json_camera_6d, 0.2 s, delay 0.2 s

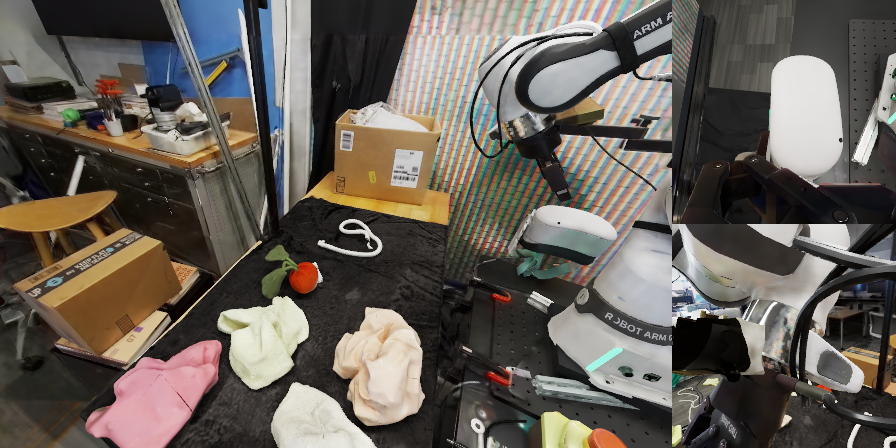R 516 -77 609, 62 74 28, -38 58 -72, 88. Camera 566, 3 -82 -56
{"arm": {"position": [0.516, -0.077, 0.609], "rotation": [0.690, -0.336, -0.642, -0.381, 0.585, -0.716], "gripper": 0.088}}

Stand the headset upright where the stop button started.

{"arm": {"position": [0.514, -0.083, 0.613], "rotation": [0.667, -0.352, -0.656, -0.389, 0.586, -0.711], "gripper": 0.088}}
